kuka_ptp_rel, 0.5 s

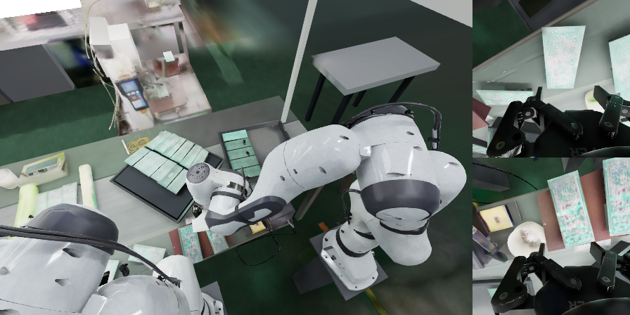R joints 83 14 -25 -130 5 140 65, 286 134 110, 1 -6 -100, 22 97 -5, 81. L joints 80 2 -25 -156 -49 151 125, 259 600 72, 34 -18 -92, 44 90 -1, 88. Camera -52 179 956, 55 -22 -81, -38 -93 0

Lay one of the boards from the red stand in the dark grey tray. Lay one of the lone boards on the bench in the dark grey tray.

R: PTP_REL {A1 -0.56, A2 -1.76, A3 2.99, A4 -3.52, A5 0.06, A6 5.01, A7 -12.65}
R: GRIP(87.3)
L: PTP_REL {A1 1.37, A2 1.37, A3 2.17, A4 -0.87, A5 -0.91, A6 0.79, A7 4.62}
L: GRIP(87.0)
